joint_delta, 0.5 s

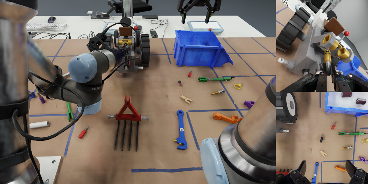R joints 89 -90 94 -93 -91 0, 491 -256 321, -2 -1 -100, -1 -100 1, 88. L joints -111 -120 -135 53 88 -48, 507 19 183, 86 -37 -35, -1 -71 71, 12. Camera -127 -1 562, 71 -5 -70, -5 -100 1

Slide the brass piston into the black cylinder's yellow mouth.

L511492513499489503488
